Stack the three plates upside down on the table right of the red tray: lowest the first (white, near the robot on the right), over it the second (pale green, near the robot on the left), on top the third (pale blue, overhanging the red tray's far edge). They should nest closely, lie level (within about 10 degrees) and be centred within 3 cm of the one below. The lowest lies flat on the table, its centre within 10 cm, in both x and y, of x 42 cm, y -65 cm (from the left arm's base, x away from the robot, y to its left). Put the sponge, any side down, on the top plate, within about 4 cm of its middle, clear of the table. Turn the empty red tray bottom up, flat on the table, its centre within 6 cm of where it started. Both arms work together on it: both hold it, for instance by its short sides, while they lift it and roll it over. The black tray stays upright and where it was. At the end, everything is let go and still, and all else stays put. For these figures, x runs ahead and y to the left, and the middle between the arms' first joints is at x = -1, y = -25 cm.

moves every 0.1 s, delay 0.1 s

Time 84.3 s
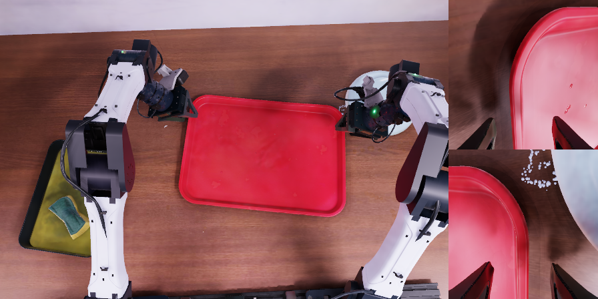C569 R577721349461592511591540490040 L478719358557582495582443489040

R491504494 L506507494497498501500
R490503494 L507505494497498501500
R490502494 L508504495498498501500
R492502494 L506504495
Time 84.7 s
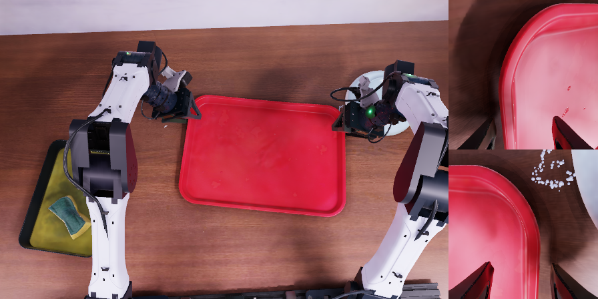C569 R575721349461591511591540490040 L480720358557582494582443490040

R494501495 L503503495498498501500
R497500495 L501502495
R497500494 L500501496
R498500494 L500501496
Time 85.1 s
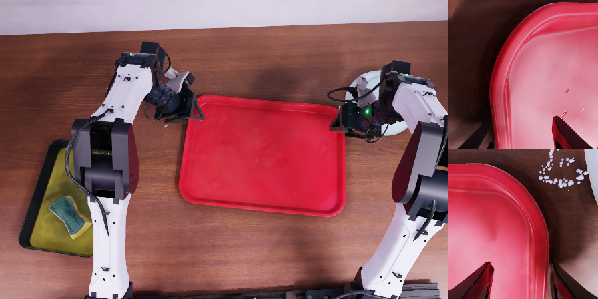C569 R574722349461591511591540490040 L481721357557582494582443490040

R497501494 L500500497
R498499496 L500499497
R499496499 L500499497
R500495500 L500499497
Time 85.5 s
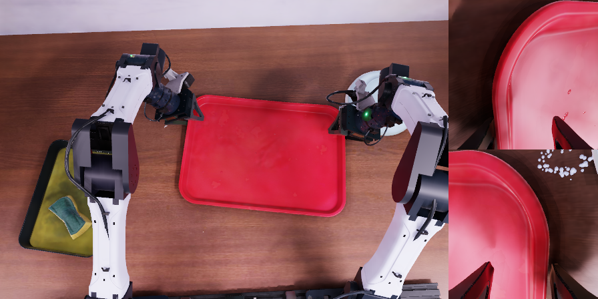C569 R574723348460591509591541489040 L481721357557582494582443492040

R500496500 L499499499
R500496501
R500496501
R501496502
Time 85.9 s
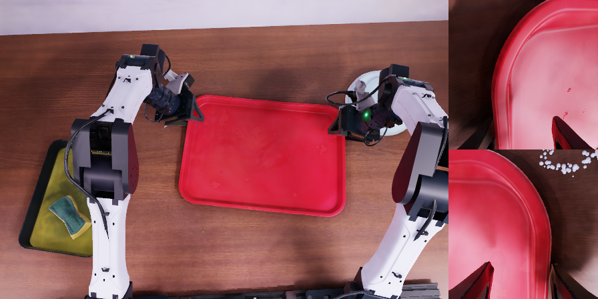C569 R573723347460591509591541489040 L481721356557582494582443492040

R501496502
R500498501
hold
hold
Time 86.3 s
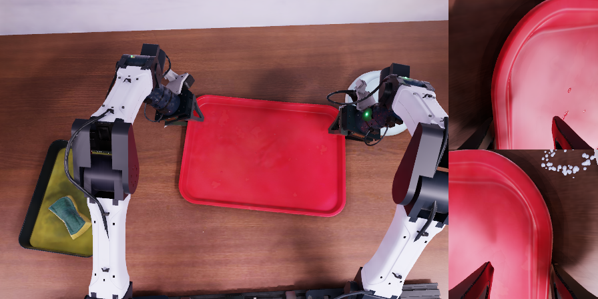C569 R573722348460591510591541490040 L481721356556582494582443492040

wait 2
R502500500500500499490 L498499501500500500490
R504499500500500499490 L496499501500500500490
R507498500501500500481 L493497502501500499481
R510496501502500500481 L493495503502500497481
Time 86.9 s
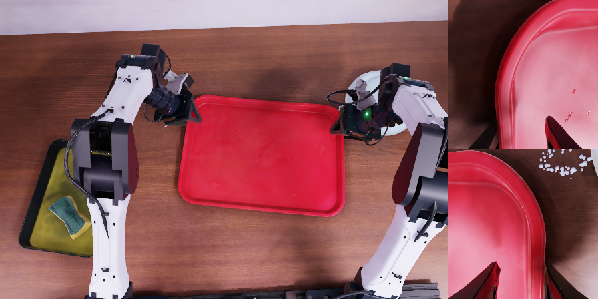C569 R574722347462592510591539489024 L479722356553584494584446493023

R508482503508500500484 L496480506508500495484
R505468506514499500488 L500467507514501494488
R504454509520499499490 L502451509520501494491
R503446511523499500490 L502440511523500494491
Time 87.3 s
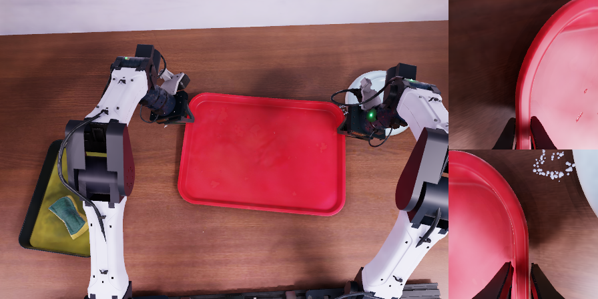C569 R576716349463591520592539494011 L478717358555584503583446486010

R502449510524499500495 L502442510524500494495
R502455508523499500495 L502449508523501494495
R502461506522500500495 L502456506521501495495
R502464506521500499490 L502459506521501495492
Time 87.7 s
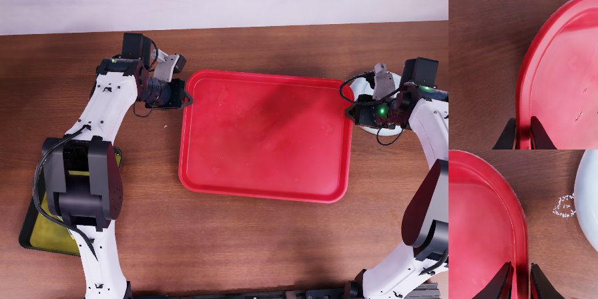C569 R576700353465582545593537506011 L478700362557578526582450471010

R502464506522500499490 L501460506522501495492
R503464507522500499490 L501460506522501495492
R503466506521500499490 L501461505522501495492
R503467507521500499490 L501463505521501495492
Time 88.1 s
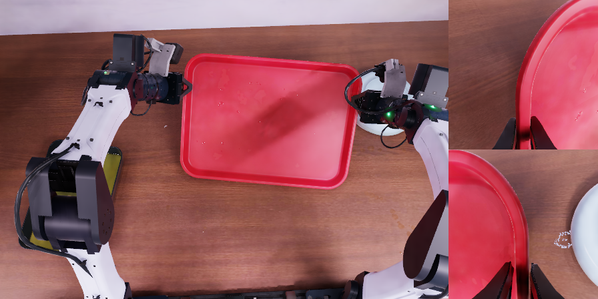C569 R577688356466567566594532515011 L478688365559567546580458458009

R503469506521500499490 L501465504521502495492
R503470506521500499490 L500465504522502495492
R503472506521500499490 L500468504522502496492
R503474506521500499490 L500470504522502496492
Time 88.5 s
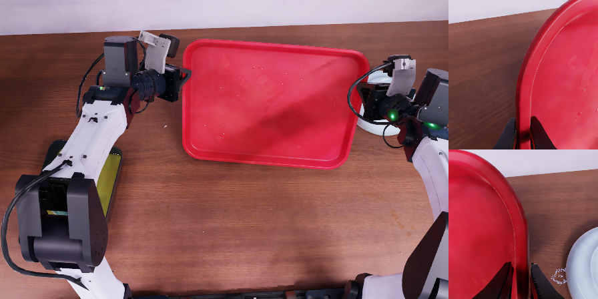C569 R577678359467548581594524524011 L479678368561551561579468448009

R503477505521501499490 L501473504521502496492
R504479505520501499490 L501475503521502496492
R504483505519501500490 L501479502520502497492
R504486505518500500490 L501482502519502497492
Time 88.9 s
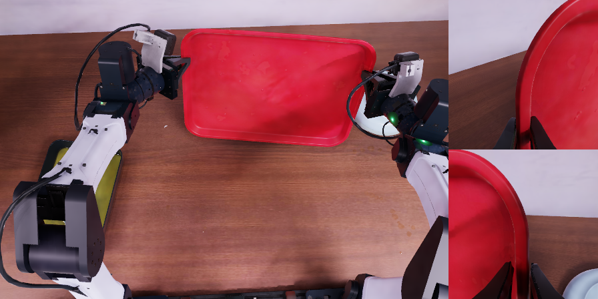C569 R577669362468525592595514529011 L479670371562531572578481441009

R504491506517500500490 L500486502518502497492
R504497507515500500490 L500492502516501498492
R503508508513500501490 L500502502514501498492
R504515508511501501490 L500510504513501498492
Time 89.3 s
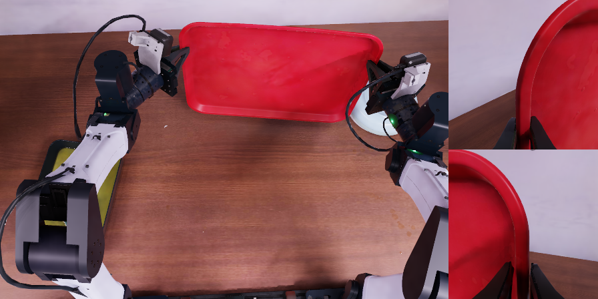C569 R577661363468501595595504532011 L479662371563510577578496437009

R505522509509501501490 L501519506511502498492
R505526509508501501490 L501523507510502498492
R505524509506501501490 L501521506508501498492
R504522508504501502490 L501518505506501499492
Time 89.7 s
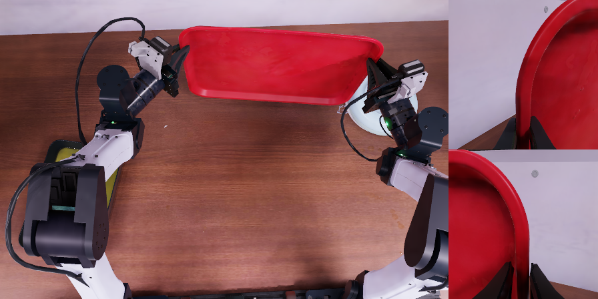C569 R577663365467484593594496533011 L479664373564494577577506437009

R504518506 L501514503
R504515505498502502490 L501511502
R504513505498502502491 L501510502
R504512504498502502490 L501509502
